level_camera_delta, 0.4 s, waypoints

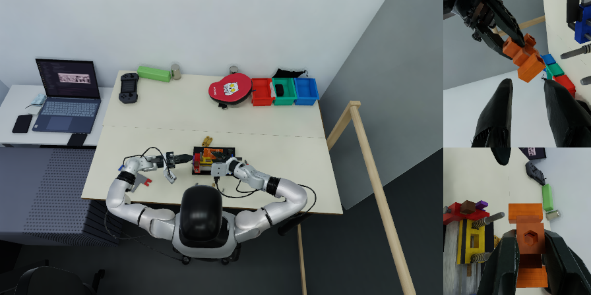R -13 895 446, -73 37 58, 8 -79 60, 20. L -104 898 436, 98 10 19, -15 96 25, 25. Camera 1126, 2 88 48, 100 -2 0

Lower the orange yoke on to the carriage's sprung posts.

R483516517540502494480 L499499501500500500499
